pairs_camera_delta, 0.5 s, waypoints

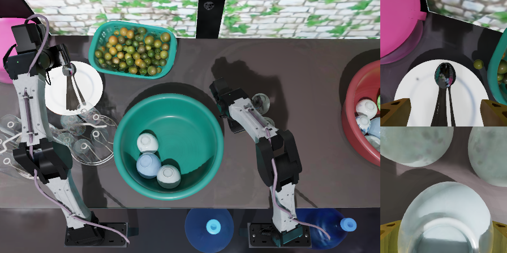R 187 -38 1125, 36 12 93, 26 94 -22, 69. L -455 -231 980, -18 -31 93, 95 -29 9, 62. Camera 1084, 0 -32 -95

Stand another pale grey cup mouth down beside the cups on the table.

R: position x=+6 y=-1 z=+0 rotation rx=+0.3 ry=+1.2 rz=+0.5 grip=-41 | L: position x=+0 y=+0 z=+0 rotation rx=+0.0 ry=+0.1 rz=+0.0 grip=+1
